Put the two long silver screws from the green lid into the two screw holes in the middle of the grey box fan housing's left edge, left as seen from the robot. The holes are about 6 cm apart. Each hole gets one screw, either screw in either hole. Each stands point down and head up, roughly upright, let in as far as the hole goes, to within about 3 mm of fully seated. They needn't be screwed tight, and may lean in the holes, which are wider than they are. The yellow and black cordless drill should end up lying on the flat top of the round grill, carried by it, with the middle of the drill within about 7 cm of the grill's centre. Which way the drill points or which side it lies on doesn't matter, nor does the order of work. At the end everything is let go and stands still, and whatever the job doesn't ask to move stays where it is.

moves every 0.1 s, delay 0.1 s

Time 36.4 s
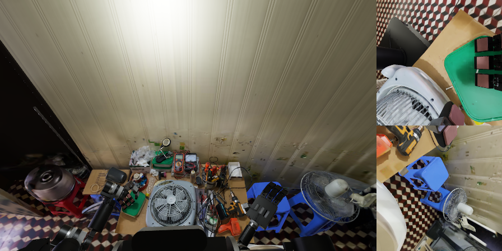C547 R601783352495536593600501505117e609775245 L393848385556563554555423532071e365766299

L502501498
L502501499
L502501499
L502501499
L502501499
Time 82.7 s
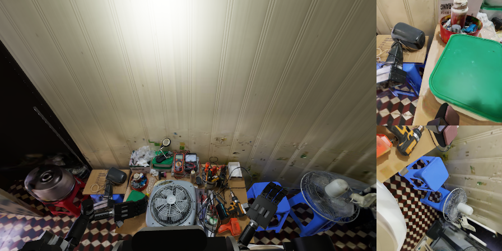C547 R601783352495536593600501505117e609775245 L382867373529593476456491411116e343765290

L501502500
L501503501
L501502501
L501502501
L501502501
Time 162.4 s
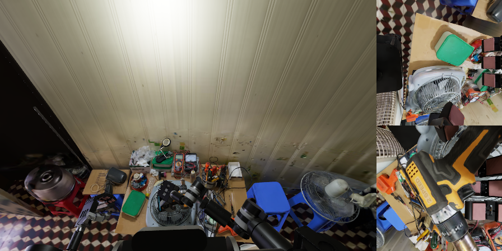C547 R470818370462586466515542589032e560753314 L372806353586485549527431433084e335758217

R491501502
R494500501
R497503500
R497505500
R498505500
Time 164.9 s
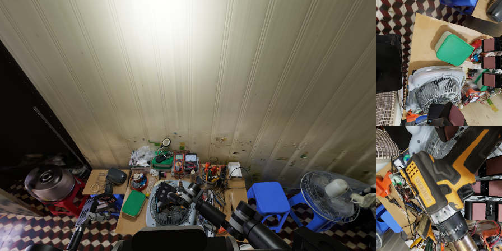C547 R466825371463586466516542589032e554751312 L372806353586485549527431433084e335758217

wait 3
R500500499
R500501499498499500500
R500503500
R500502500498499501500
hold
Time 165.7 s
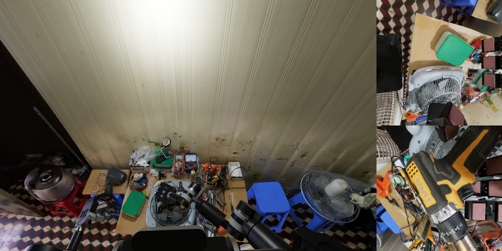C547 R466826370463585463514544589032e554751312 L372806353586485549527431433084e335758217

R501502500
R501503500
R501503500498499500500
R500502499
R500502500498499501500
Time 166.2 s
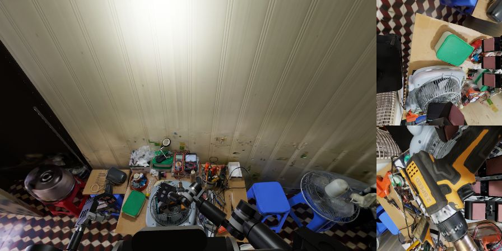C547 R466827371463585461514546588032e554750312 L372806353586485549527431433084e335758217

R500502500
R501502500
R500502500
R500503500
R500503499
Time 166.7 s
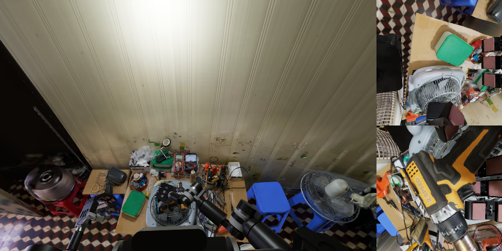C547 R466828371463584460513547587032e554750313 L372806353586485549527431433084e335758217

hold
R500501499
R500502500
R500503500
R500502500
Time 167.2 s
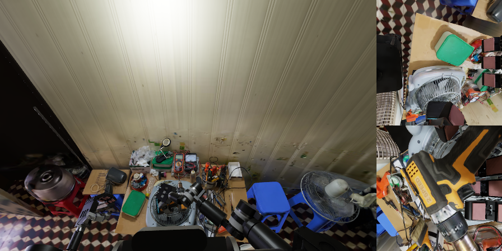C547 R466830371463584460513547587032e554750312 L372806353586485549527431433084e335758217

hold
R500501500
R500502500
R500503500
R500503500
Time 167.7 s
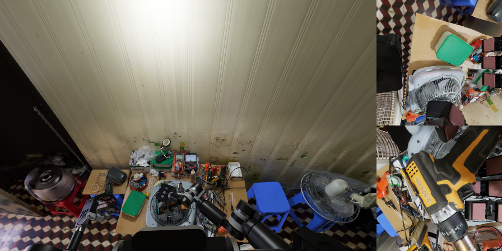C547 R466831371463584460513547587032e553750312 L372806353586485549527431433084e335758217

hold
R500501499
R500502500
R500503500
R500503500
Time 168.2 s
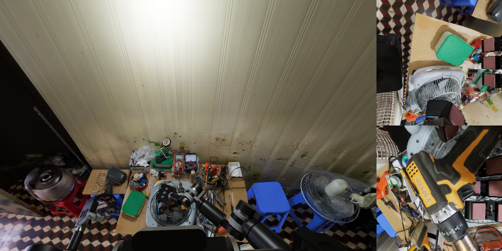C547 R466831371463584460513547587032e553750312 L372806353586485549527431433084e335758217

hold
hold
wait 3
R500499500
hold
hold
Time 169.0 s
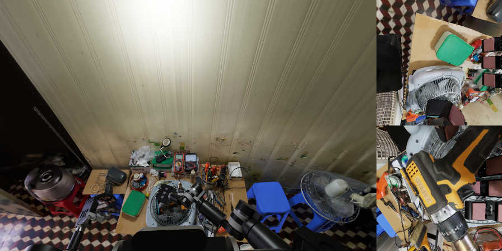C547 R466832370463584460512547587032e553750312 L372806353586485549527431433084e335758217

hold
hold
R500499500500500500508
R500498500500500500508
R500498500500500500509
R500497500500500500507
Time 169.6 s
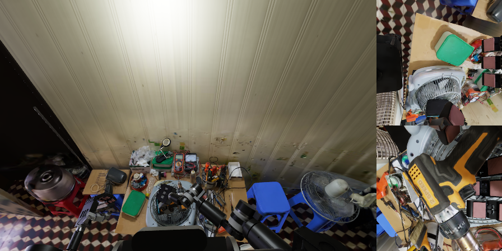C547 R466831370463584460512547587045e553750312 L372806353586485549527431433084e335758217

R501496500500500500510
R501496501500500500507
R500496501500500500509
R500495500500500500507
R500497500
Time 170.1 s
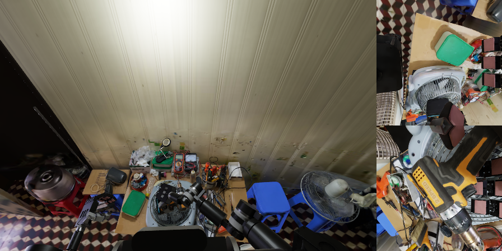C547 R466829371463584460512547587063e554750313 L372806353586485549527431433084e335758217

hold
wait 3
R500498500500500500508
R500495499500500500508
R500494500500500500510
R500495500500500500507
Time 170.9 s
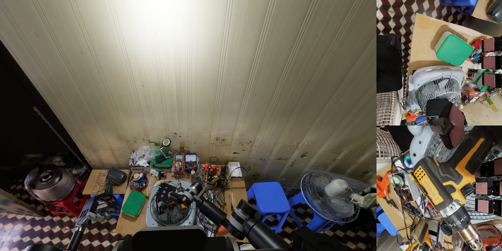C547 R466827370463584460512547587074e554750313 L372806353586485549527431433084e335758217

R499495500500500500511
R500495500500500500508
R500495500500500500513
R500495500500500500510
R500497500
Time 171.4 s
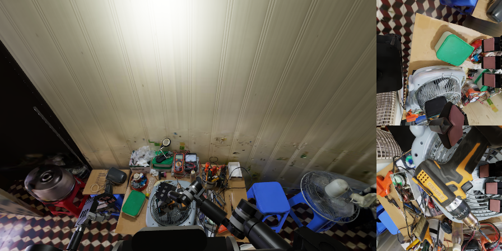C547 R466824370463584460512547587094e555750313 L372806353586485549527431433084e335758217

hold
hold
hold
R501493500
R501485500
R500478501
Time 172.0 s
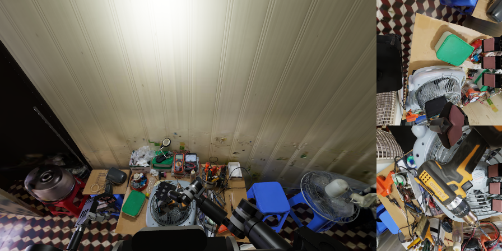C547 R466821370463584460512547587096e556750314 L372806353586485549527431433084e335758217

R501474501
R502472501
R503472501
R509472499500501501500
R515472496500502501500
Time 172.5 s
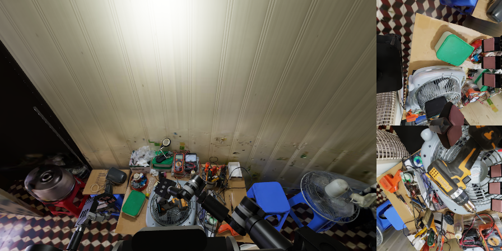C547 R468806370463584460512547587095e558749317 L372806353586485549527431433084e335758217

R515482496501503501500e512510496
R512491497501502502500e511511494
R512495495500502502500
R513495496
R512495496500502501500
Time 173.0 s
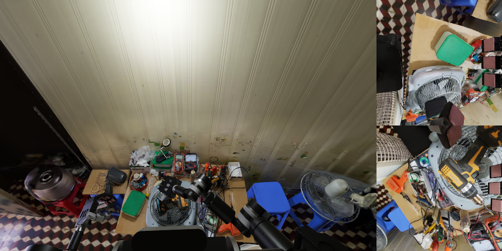C547 R476800368459583462515547587095e565753316 L372806353586485549527431433084e335758217

R512495496500502502500
R512495496500502502500
R509497497
R509497497500501501500
R511496496500502501500
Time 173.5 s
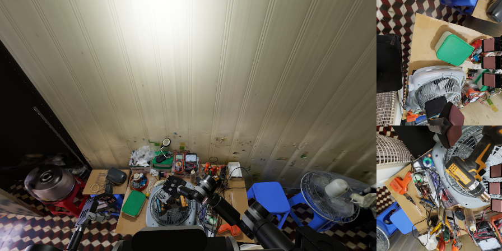C547 R481797366456582464516547587095e570757315 L372806353586485549527431433084e335758217

R513496496
R513496496500502501500
R513496496500502502500
R513497496500502502500e515504501
R513497496e514503501
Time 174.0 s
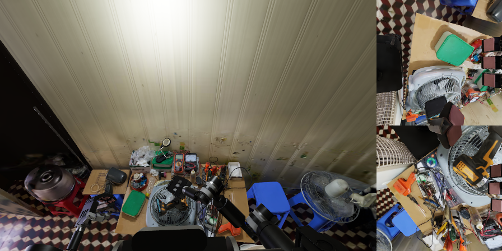C547 R488795364452580465518548586095e576760314 L372806353586485549527431433084e335758217

R509497498
R509498497500502501500
R512498496500503502500
R514498496
R514497496500502501500
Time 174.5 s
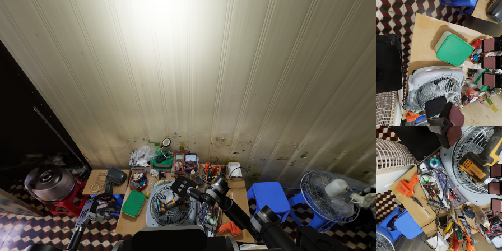C547 R495793362449580467520548585095e582762312 L372806353586485549527431433084e335758217

R513497496
R513498497500502501500
R513498497501502502500
R510499497
R510499497500502501500
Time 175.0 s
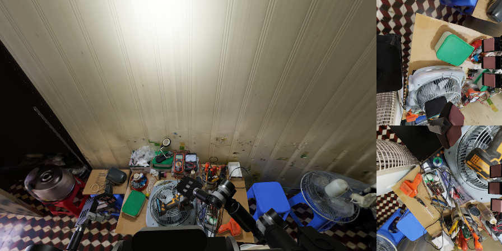C547 R500792361447579469521548585095e587764310 L372806353586485549527431433084e335758217

R512499497
R514499497500502501500
R514499497500502502500
R514499497500502501500
R514499497501503501500
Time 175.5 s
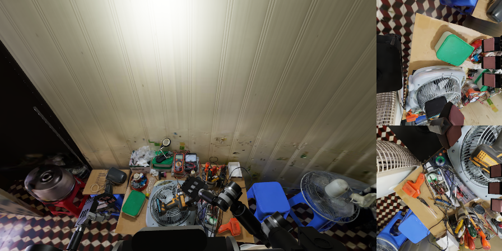C547 R507791360444578471523548584095e593766308 L372806353586485549527431433084e335758217

R513499497
R510500497500501501500
R510500498500502501500
R513500497500502501500
R514500497500502502500
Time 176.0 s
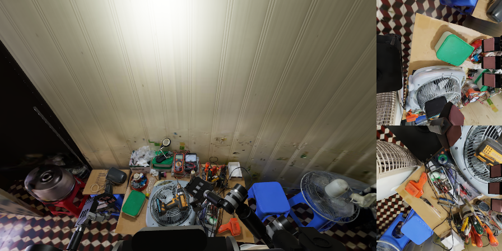C547 R514790358441576474525548584095e599768304 L372806353586485549527431433084e335758217

R514500497
R514500497500502501500
R514500497501503501500
R514500497501502501500
R510500498
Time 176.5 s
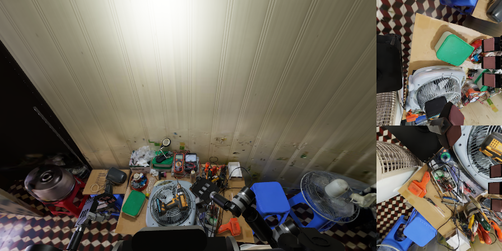C547 R521790357438575477527548584095e605769301 L372806353586485549527431433084e335758217

R510500498500502501500
R512500497
R514500497500502501500
R514499497500502502500
R514500497500502502500
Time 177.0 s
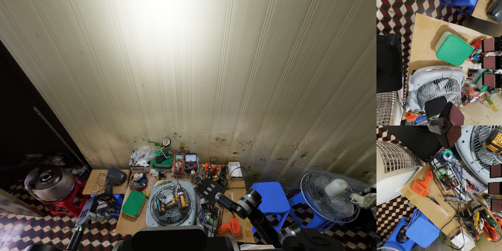C547 R527790356436574479528549583095e611770297 L372806353586485549527431433084e335758217

R514500497501502501500
R513500497501502501500
R510500498
R509500498500502501500
R509500498
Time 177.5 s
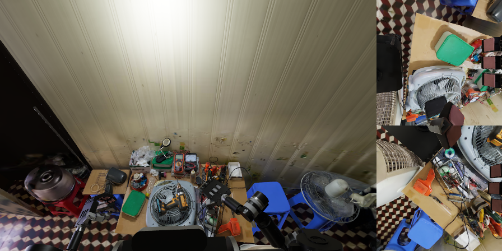C547 R533789355433572482530548582095e617771293 L372806353586485549527431433084e335758217

R509500498
R509500498500501501500e503502489
R508500498e502503487
R506500498500502501500
R506500499
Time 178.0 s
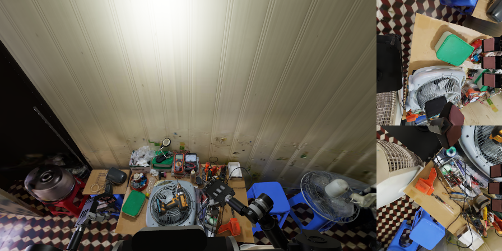C547 R537789354432571483531549582095e620771289 L372806353586485549527431433084e335758217

R505500498
R505500498
R504500499500501501500
R504500499
R504501499e498502492
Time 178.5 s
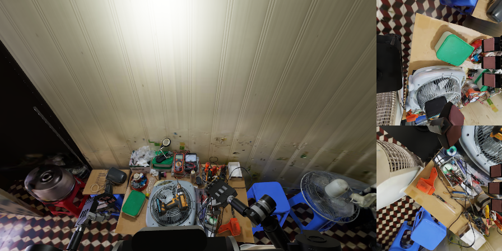C547 R540789353431571484531549581095e621771287 L372806353586485549527431433084e335758217

R503500500e496503492
R502500499
R502500499
R502500499
R502500499500501501500
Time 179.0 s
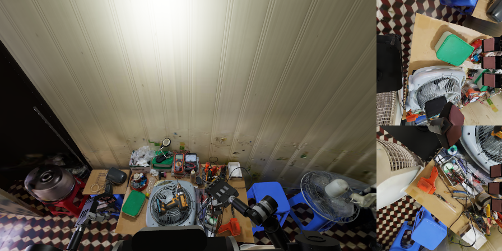C547 R541789353431571484531549581095e621772284 L372806353586485549527431433084e335758217

R503500499e498502492
R503501499
R501500499
R502500499
R503500499
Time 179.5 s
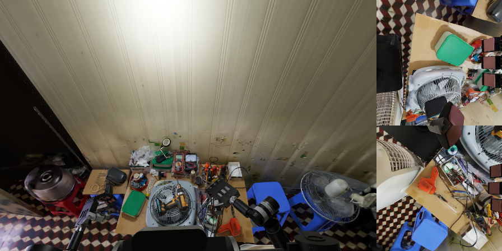C547 R542789353430570485532549581095e621772282 L372806353586485549527431433084e335758217

R503500500
R502500500500501500500e495502493
Re494503493
hold
hold
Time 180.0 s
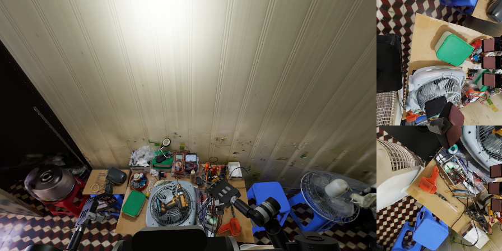C547 R543789353430570486532549581095e621773281 L372806353586485549527431433084e335758217

hold
hold
hold
hold
hold
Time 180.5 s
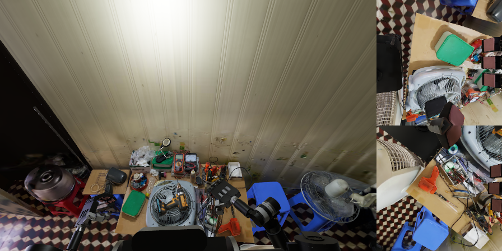C547 R543789353430570485532549581095e621773281 L372806353586485549527431433084e335758217

hold
hold
hold
hold
hold
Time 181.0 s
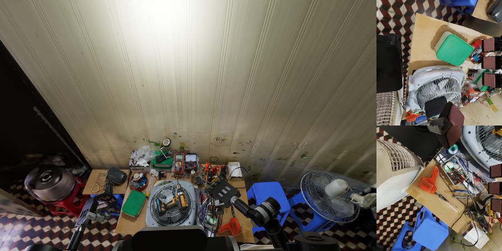C547 R543789353430570485532549581095e621773281 L372806353586485549527431433084e335758217

hold
hold
hold
hold
hold
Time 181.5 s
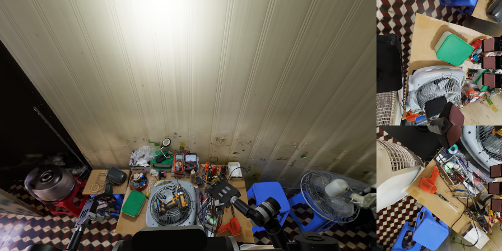C547 R543789353430570485532549581095e621773281 L372806353586485549527431433084e335758217

done
